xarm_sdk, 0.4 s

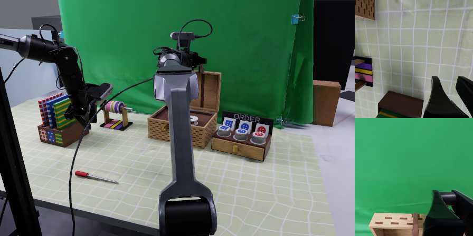R 651 -110 274, 98 -6 -20, -6 -100 0, 20. L 285 106 137, 22 -9 -97, -98 -4 -21, 28. Camera -370 -413 490, 87 31 -39, 34 -94 0
right.set_servo_cartesian([651.1, -109.8, 274.0, -179.8, -78.4, -3.8])
right.set_gripper_position(169)
left.set_servo_cartesian([285.2, 106.1, 137.1, -167.6, -5.4, -88.5])
left.set_gripper_position(241)

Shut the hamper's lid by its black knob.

right.set_servo_cartesian([600.6, -104.6, 273.1, -179.5, -69.6, -4.1])
right.set_gripper_position(116)
left.set_servo_cartesian([214.4, 103.9, 113.5, -177.5, -10.5, -88.4])
left.set_gripper_position(248)
